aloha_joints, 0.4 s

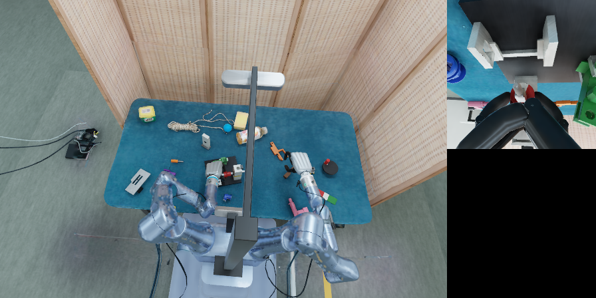R joints -18 -110 74 -105 -65 -7 291, 396 -243 179, 16 74 -66, 93 12 36, 23, tips -30 99 109, -51 118 133, -52 87 95, -55 85 65, -70 83 53. L joints -56 -117 -17 -96 18 93 40, 355 45 60, 9 -72 -69, 99 15 -3, 30, tips 21 100 116, 44 120 138, 38 76 82, 48 74 63, 62 70 51. Camera -155 32 1297, 47 2 -88, 8 -100 2
[-0.976, -2.041, -0.296, -1.674, 0.313, 1.625, 0.699, 0.31, 0.021, 0.100, 0.116, 0.044, 0.120, 0.138, 0.038, 0.076, 0.082, 0.048, 0.074, 0.063, 0.062, 0.070, 0.051, -0.309, -1.928, 1.288, -1.835, -1.136, -0.114, 5.074, 0.25, -0.030, 0.099, 0.109, -0.051, 0.118, 0.133, -0.052, 0.087, 0.095, -0.055, 0.085, 0.065, -0.070, 0.083, 0.053]

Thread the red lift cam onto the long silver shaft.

[-1.030, -2.050, -0.292, -1.651, 0.277, 1.627, 0.665, 0.00, 0.021, 0.099, 0.116, 0.044, 0.120, 0.138, 0.038, 0.076, 0.082, 0.048, 0.074, 0.063, 0.062, 0.070, 0.051, -0.309, -1.928, 1.288, -1.835, -1.136, -0.114, 5.074, 0.29, -0.029, 0.100, 0.108, -0.051, 0.117, 0.133, -0.052, 0.087, 0.095, -0.055, 0.085, 0.065, -0.070, 0.083, 0.053]
